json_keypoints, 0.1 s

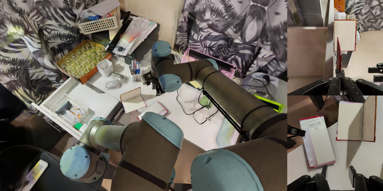R 440 49 147, 0 0 -100, 80 60 0, 43. L 294 40 13, 91 41 0, 0 -1 100, 2. Camera -10 20 873, 49 11 -87, 22 -98 0
{"right": {"points": [439.5, 48.7, 267.1, 414.6, 29.9, 146.9, 465.2, 68.2, 147.2]}, "left": {"points": [184.8, -9.4, 12.2, 294.3, 39.5, 23.9, 294.3, 39.6, 1.7]}}

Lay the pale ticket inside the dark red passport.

{"right": {"points": [439.6, 48.8, 266.8, 414.5, 29.8, 146.7, 465.3, 68.3, 146.9]}, "left": {"points": [182.2, 53.7, 20.3, 296.3, 90.9, 31.0, 296.3, 91.1, 10.8]}}
